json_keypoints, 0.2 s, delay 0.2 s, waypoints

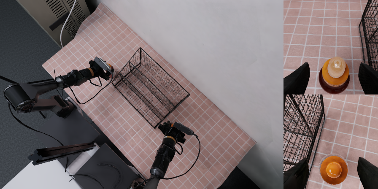R 347 -213 144, 58 14 -80, 22 -97 -1, 65. L 332 281 127, 74 1 -67, 0 -100 0, 64. Camera 195 -129 1066, 16 16 -97, 70 -71 0
{"right": {"points": [277.0, -229.3, 239.9, 337.4, -171.5, 144.0, 356.3, -254.2, 143.5]}, "left": {"points": [243.5, 280.8, 208.0, 332.3, 239.3, 127.0, 332.0, 323.6, 127.3]}}

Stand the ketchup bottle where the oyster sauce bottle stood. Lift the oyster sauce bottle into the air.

{"right": {"points": [276.9, -229.3, 237.9, 337.4, -171.9, 142.0, 356.1, -253.6, 141.5]}, "left": {"points": [243.7, 281.5, 208.4, 334.6, 238.7, 130.6, 335.4, 322.5, 130.5]}}
